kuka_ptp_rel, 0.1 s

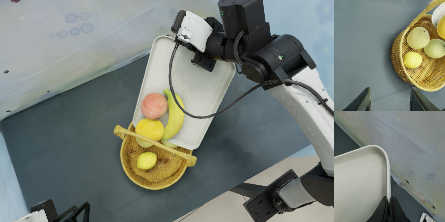R joints 1 106 115 -51 -15 -35, 502 -176 333, 72 28 -63, 55 -78 29, 4. L joints 26 83 74 -65 42 27, 312 260 223, 48 -50 -72, -25 -86 44, 40. Camera 275 23 841, 20 -13 -97, -55 -84 0

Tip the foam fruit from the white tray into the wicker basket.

R: PTP_REL {A1 2.20, A2 -0.45, A3 0.75, A4 -0.46, A5 3.68, A6 -0.43}
R: GRIP(0.0)
L: GRIP(39.9)
